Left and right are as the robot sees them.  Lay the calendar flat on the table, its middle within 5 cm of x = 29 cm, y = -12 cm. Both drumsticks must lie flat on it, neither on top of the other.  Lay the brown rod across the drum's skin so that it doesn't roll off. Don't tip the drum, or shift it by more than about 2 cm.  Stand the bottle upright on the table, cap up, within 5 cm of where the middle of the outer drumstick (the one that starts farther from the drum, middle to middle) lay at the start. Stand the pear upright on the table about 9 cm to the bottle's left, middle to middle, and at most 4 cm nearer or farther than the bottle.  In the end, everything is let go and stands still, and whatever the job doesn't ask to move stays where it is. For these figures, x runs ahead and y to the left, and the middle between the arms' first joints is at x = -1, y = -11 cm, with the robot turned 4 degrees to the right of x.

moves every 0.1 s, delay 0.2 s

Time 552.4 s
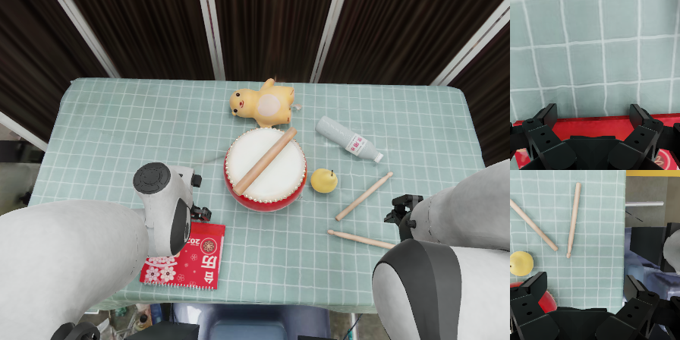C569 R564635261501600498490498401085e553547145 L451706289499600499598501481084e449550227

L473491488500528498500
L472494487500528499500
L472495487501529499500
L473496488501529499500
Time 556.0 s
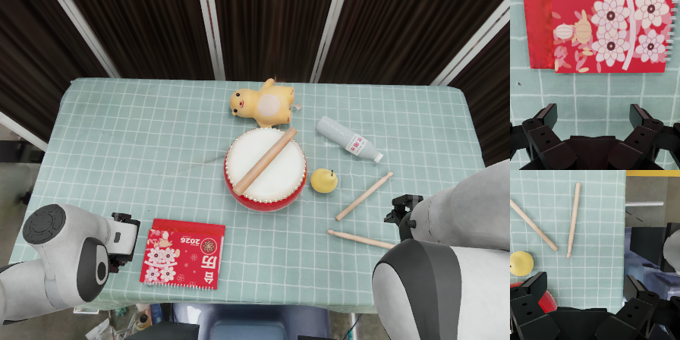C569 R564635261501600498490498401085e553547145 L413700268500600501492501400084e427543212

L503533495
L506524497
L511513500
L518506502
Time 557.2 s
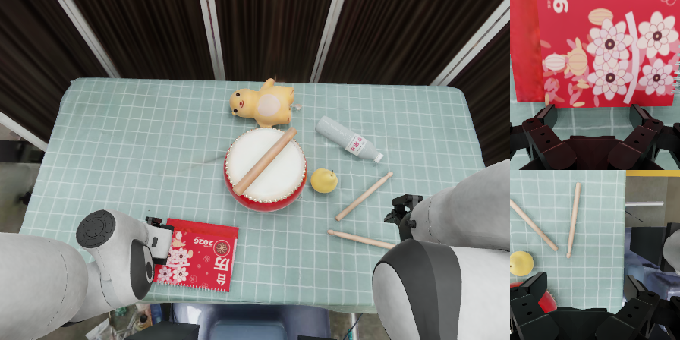C569 R564635261501600498490498401085e553547145 L433708267500600500488500401084e437546222

L559505491499496500500e535504497
L559504492499496501500e536505495
L560504494499496501500
L559505495499496501500
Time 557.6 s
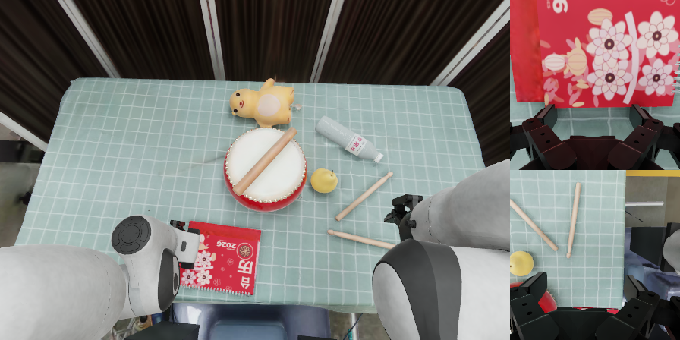C569 R564635261501600498490498401085e553547145 L449708265501600501488501401084e444546221

L556505496498496500500
L537506497498496500500
L521506499497496501500
L507505500497496501500
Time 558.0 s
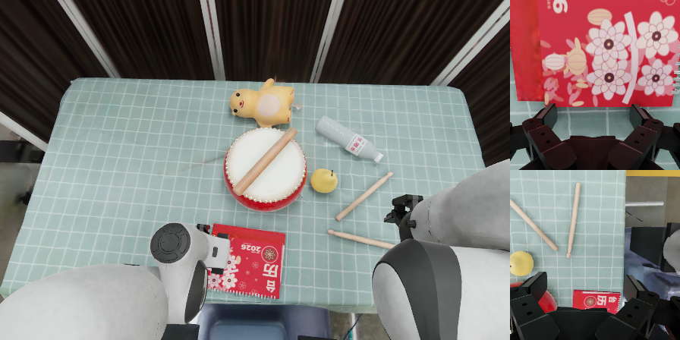C569 R564635261501600498490498401085e553547145 L466708263501600502487503401084e451547218

L502505500497496501500
L502504500497496501500
L503504499497496501500
L503504499498497501500
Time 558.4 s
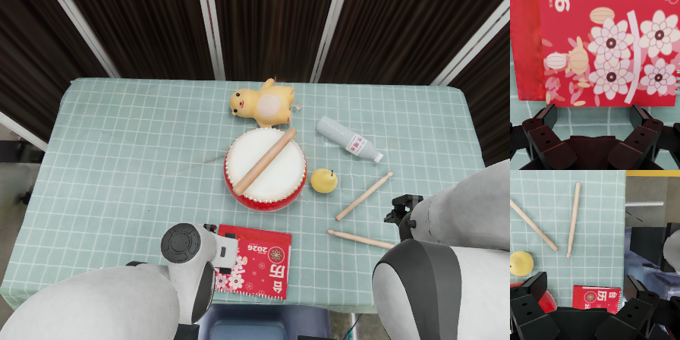C569 R564635261501600498490498401085e553547145 L469708263501600502488502401084e454548218

L503503499
L503502499
L502501500
hold
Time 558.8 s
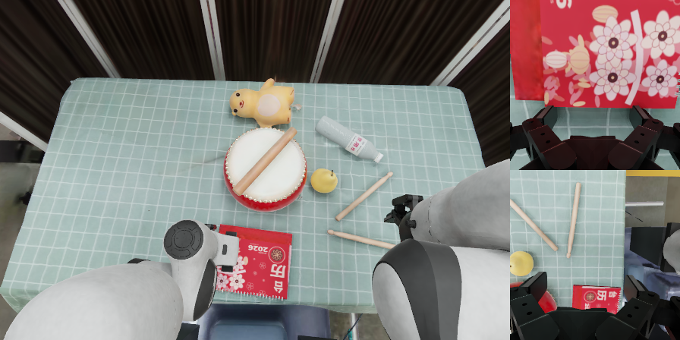C569 R564635261501600498490498401085e553547145 L470709263500600500491500400084e455548218

hold
hold
hold
R506517502500501500460 L486487502
R513534504500502500460 L472476503
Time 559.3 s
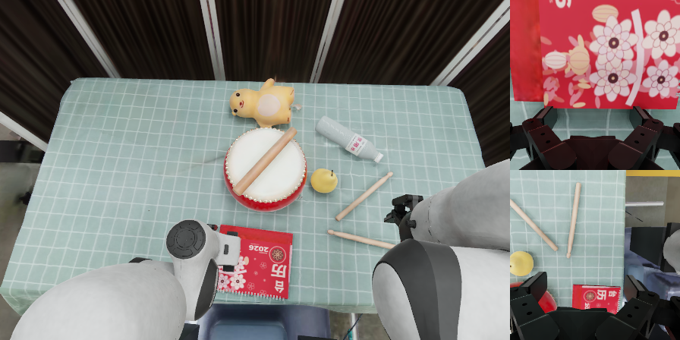C569 R564635261501600498490498401085e553547145 L470710263500600500491500400084e455548218

R522556510501504500460 L452465506
R529572514501505500467 L439457504
R532581517500506500476 L432454500499499495500e399477449
R533585519500505500485 L428453499499499494500e399483438
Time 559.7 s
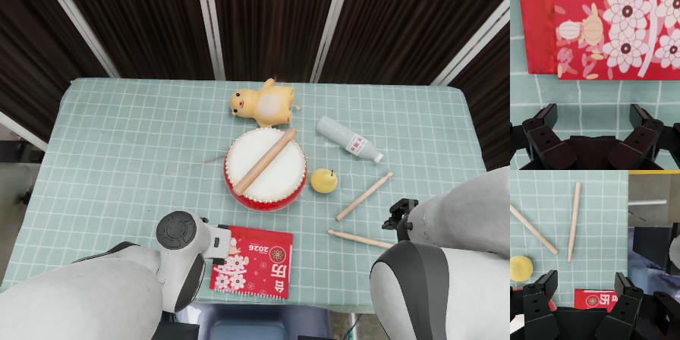C569 R567643262501600499487499401059e553546149 L461706268495600501490500401084e449546215

R533585522500505500495 L427451501500498493500
R533585524500504500500 L431452503502498493500
R531576522499503500500 L436454504502501494500
R528569521499503500500 L437455507502502495500
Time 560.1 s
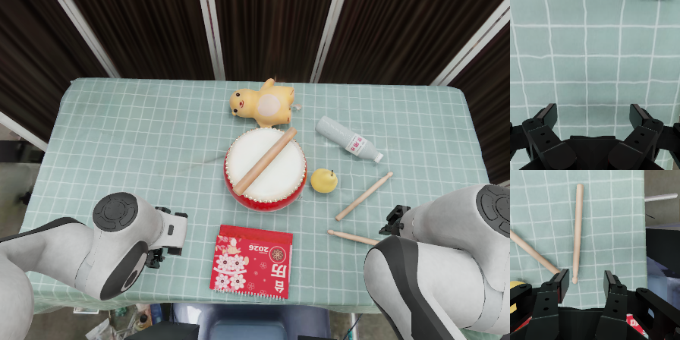C569 R575666266500600501480501402040e556541167 L437694271495600498492498400084e426541205

R520546517 L436456510502503496500
R513527515 L435457512502503496500
R508512513 L443463510502504497500
R506503511 L453469508502504497500
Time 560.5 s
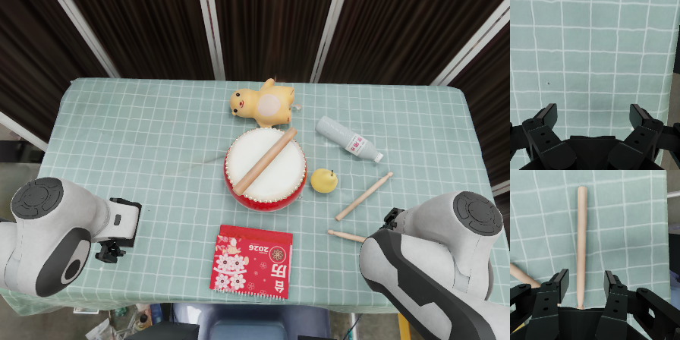C569 R581684269500600499476499403040e560540189 L416682274497600498494498400084e413542189

R504500509 L473480504502504498500
R504501508 L488489501501504498500
R503502506 L498495499501504498500
R503503503 L502498498501504498500
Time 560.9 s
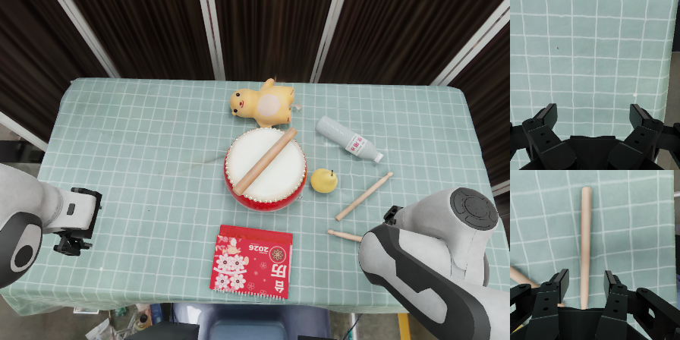C569 R582686271500600499476499403040e561541193 L401674277499600499495499400084e409543181

R502503502 L502498498501504498500
R501502501 L502498498501504498500
L502498498501503498500
L502498498
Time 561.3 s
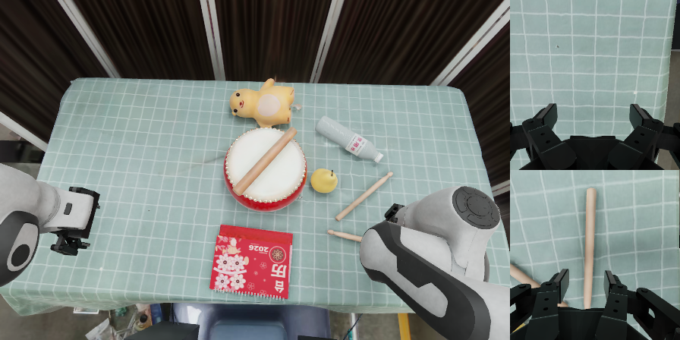C569 R583686272500600500477500403040e561541194 L400674277499600499493499400084e409544181

L502499498
L503499498
L503500498
L504501499
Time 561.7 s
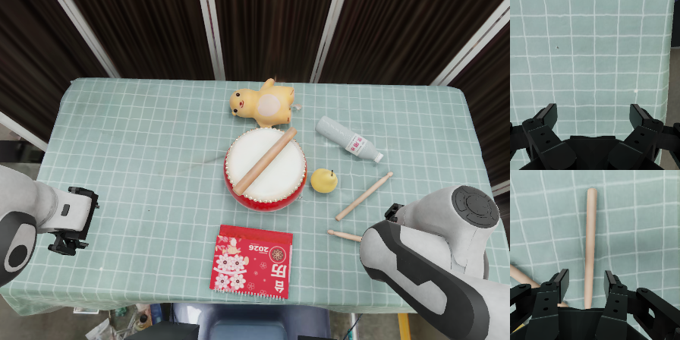C569 R583686272500600500477500403040e561541195 L400673277499600500491500400084e408544180

L503501500
L502501500
hold
hold
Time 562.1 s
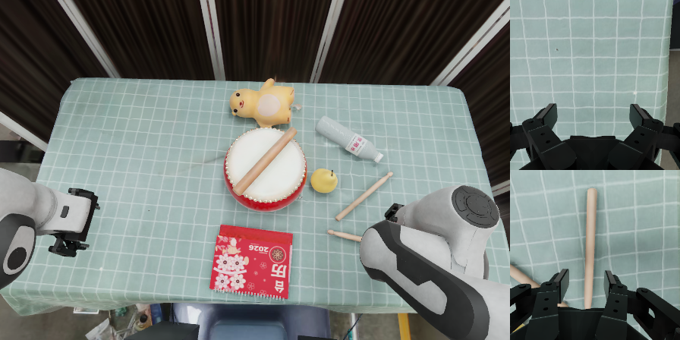C569 R583686272500600500477500403040e561541195 L401673276500600500491500400084e408544179

hold
R497514499
R496530499
R495541498
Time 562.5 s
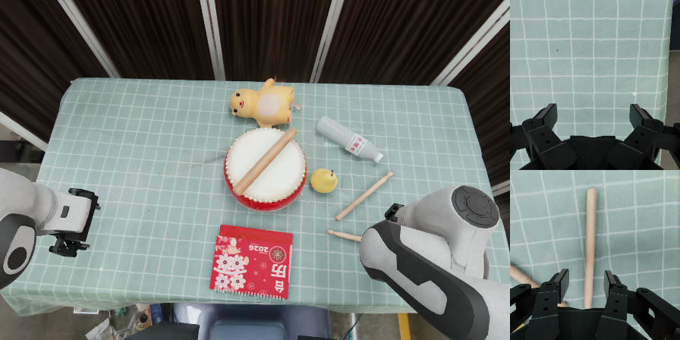C569 R583687272500600500476500403040e561542195 L401673276501600500491500400084e408544179

R494548497
R494545498
R495538499
R497529501
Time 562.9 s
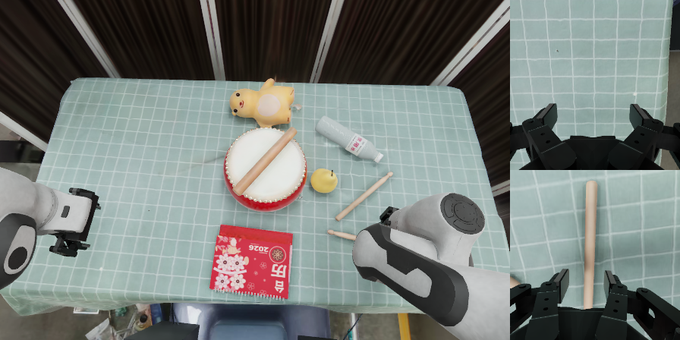C569 R583695272500600501476501403040e562544203 L401673276501600500491500400084e408544179

R498523503
R499515504
R499509504
R499506504
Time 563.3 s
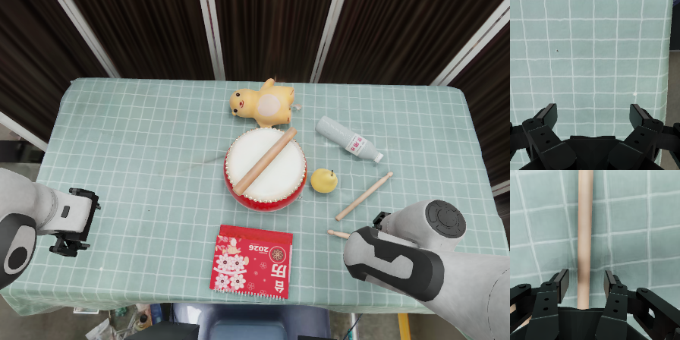C569 R582703271500600500476500403040e563547212 L401673276501600500491500400084e408544179

R499503503
R499503503
R499503502
R499503502 L499499502
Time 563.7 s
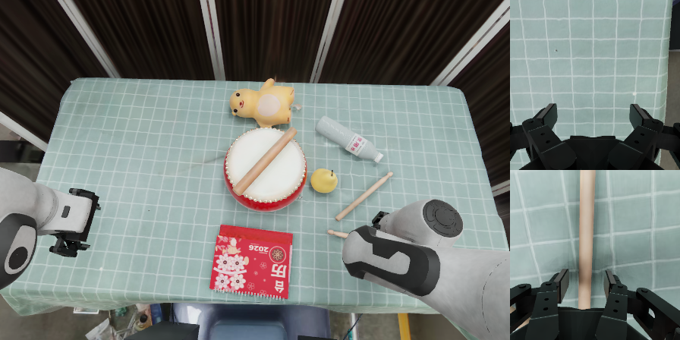C569 R582704271500600500476500403040e564548214 L401673276500600500491500400084e408544179

R500503501 L499499502
R500502500
hold
hold
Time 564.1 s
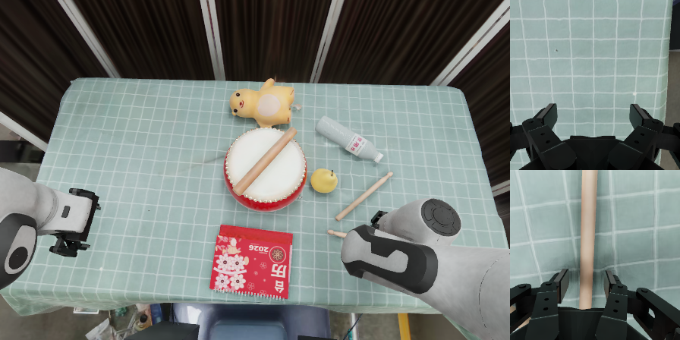C569 R582705272500600500477500403040e564548215 L401673276500600500491500400084e408544179

hold
hold
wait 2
R500499500500500500460
R500499500500500500460
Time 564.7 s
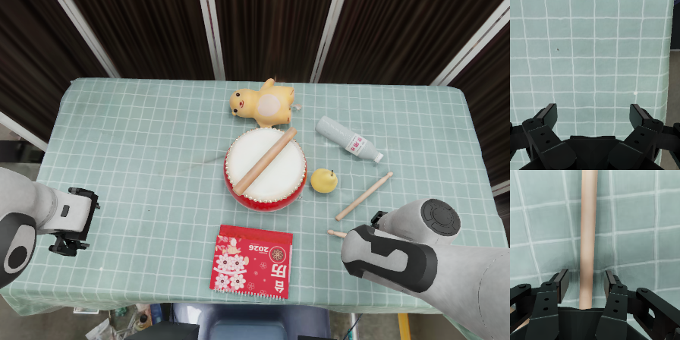C569 R582705272500600500476500403040e564548215 L401673276500600500491500400084e408544179

R500499500500500499463
R500499500500500500472
R500499500500500500481
R500499500500500500485
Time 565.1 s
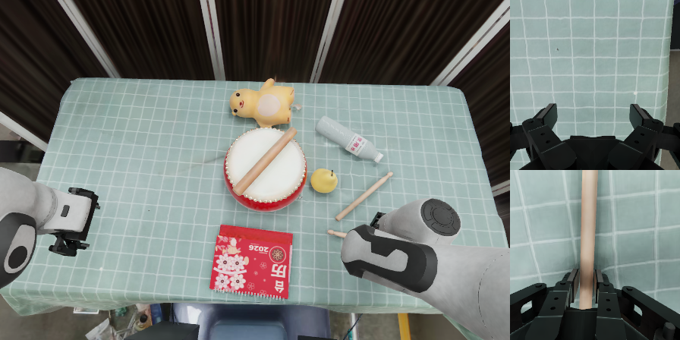C569 R582705272500600500476500403017e564548215 L401673276500600500491500400084e408544179

R500499500500500500485
R500499500500500500485
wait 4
R499481499
R497462499
R479449496500499500490
R461442493500499499490
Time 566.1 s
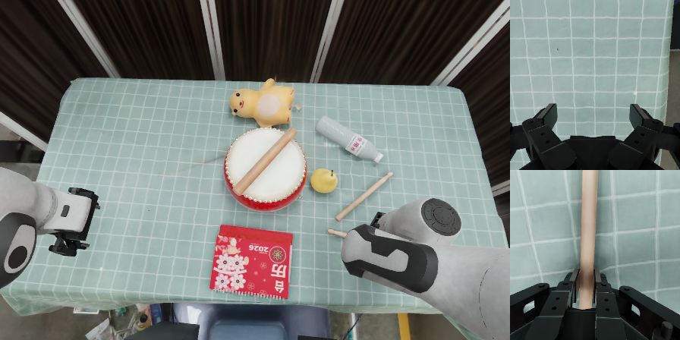C569 R582704272500600500477500403015e563547213 L401673276500600500491500400084e408544179

R440450488500499499490
R426462482500499500490
R420476479499498500490
R421486479
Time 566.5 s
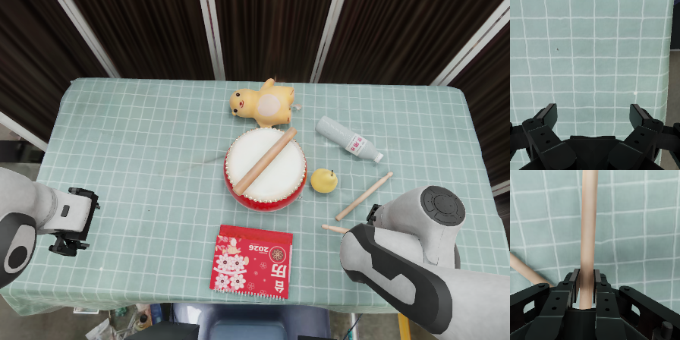C569 R572690274500600501480501402015e559542199 L401673276500600500491500400084e408544179

R423494481499499499490
R424498484
R424502485499500500490
R424504486
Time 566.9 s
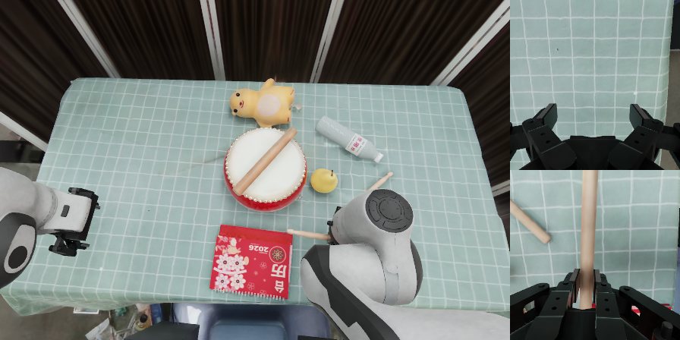C569 R548686271500600501485501401015e554540190 L401673276500600500491500400084e408544179

R424507489499500500490
R424510492
R425519495498500501490
R427526497498500501490
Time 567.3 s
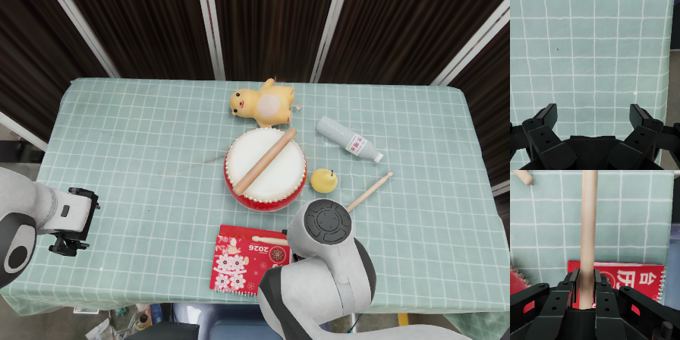C569 R525686267501600502488502401015e550541190 L401673276500600500491500400084e408544179

R443535499
R457541500
R475540502
R487537502
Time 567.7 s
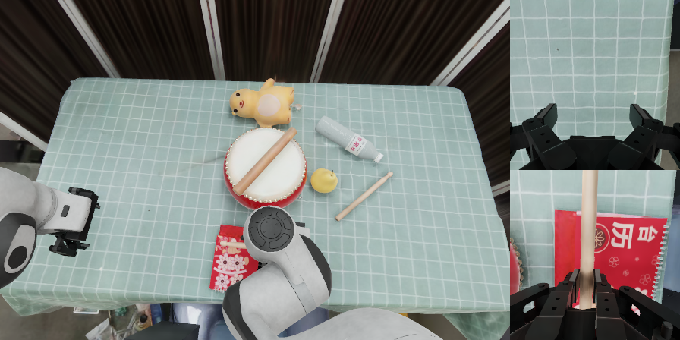C569 R505690265500600502490502401015e545543198 L401673276500600500491500400084e408544179

R494530503
R497524503
R497516502
R496511502
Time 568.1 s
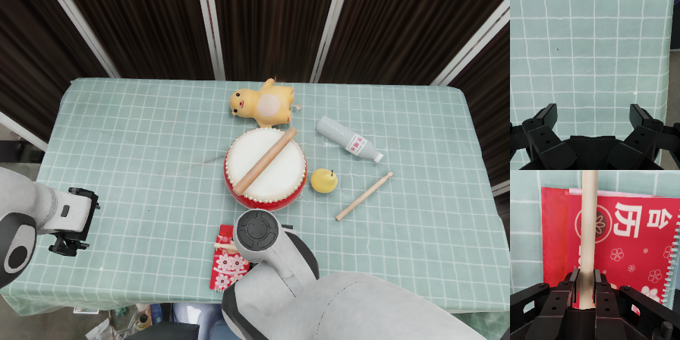C569 R501699265500600500490500401015e542546209 L401673276500600500491500400084e408544179

R496507501
R496505501
R496504501
R497505501
